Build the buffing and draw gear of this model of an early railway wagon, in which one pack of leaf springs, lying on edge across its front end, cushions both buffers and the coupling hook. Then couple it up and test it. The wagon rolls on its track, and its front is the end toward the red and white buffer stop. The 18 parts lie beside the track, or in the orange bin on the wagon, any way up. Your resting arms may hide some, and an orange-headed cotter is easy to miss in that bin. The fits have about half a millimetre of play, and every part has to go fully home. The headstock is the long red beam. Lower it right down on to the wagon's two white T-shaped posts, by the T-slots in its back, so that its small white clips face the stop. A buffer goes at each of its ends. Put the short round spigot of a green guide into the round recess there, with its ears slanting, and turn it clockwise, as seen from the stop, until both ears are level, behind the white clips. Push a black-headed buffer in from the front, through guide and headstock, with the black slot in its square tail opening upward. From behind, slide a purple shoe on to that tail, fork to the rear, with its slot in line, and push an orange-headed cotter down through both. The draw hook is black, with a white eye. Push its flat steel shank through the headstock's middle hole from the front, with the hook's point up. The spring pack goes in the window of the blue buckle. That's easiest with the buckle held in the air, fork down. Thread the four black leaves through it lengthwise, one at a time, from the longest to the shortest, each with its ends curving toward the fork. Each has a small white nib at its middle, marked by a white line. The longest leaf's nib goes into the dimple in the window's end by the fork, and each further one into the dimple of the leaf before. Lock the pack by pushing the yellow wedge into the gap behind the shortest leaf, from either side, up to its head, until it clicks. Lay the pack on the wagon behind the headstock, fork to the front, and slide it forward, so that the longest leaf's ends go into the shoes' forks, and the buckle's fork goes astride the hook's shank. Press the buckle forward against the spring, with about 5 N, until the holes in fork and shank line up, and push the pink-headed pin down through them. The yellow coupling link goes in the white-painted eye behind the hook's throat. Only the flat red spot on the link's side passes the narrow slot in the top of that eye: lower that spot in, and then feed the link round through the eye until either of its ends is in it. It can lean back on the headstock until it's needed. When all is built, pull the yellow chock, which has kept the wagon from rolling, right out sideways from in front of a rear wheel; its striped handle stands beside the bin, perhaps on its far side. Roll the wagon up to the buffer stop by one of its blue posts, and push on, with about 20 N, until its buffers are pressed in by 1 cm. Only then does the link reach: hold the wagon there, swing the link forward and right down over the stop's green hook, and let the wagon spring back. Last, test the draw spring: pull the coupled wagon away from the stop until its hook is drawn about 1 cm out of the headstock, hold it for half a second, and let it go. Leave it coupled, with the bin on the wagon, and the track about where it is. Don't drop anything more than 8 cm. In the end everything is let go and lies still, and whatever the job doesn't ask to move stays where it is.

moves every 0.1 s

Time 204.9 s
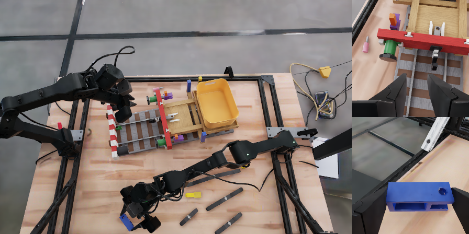C565 R448742251434550444436500577063 L455702359554581522535503406021

hold
hold
hold
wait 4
R501496504498501499490
